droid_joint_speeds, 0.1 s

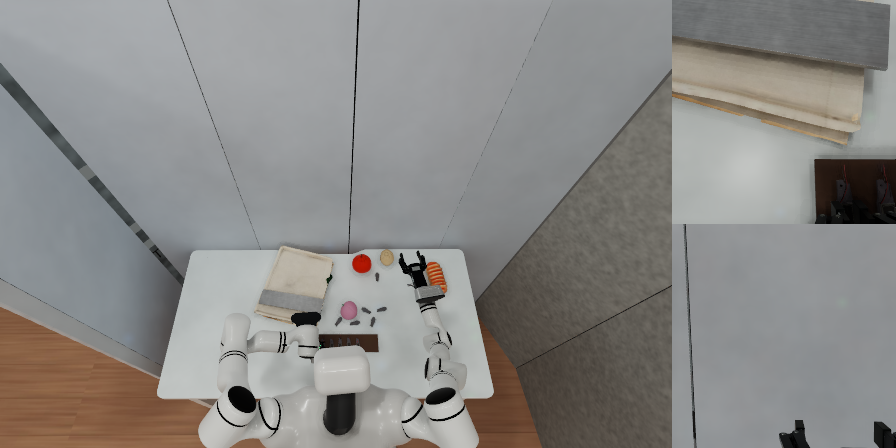R joints 34 116 -58 -8 150 59 -154, 575 -267 182, 98 20 3, 20 -98 -9, 62. L joints -52 -105 158 90 -36 -70 -97, 283 99 16, 25 2 -97, 4 -100 -1, 13. Camera -83 1 1403, 55 1 -84, 0 -100 -1

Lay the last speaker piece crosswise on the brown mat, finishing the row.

[-0.98, 0.21, -0.84, -2.31, -0.76, -1.27, 1.44, 0.00, 0.08, 0.00, -0.02, 0.05, 0.07, 0.02, -0.07, 0.59]
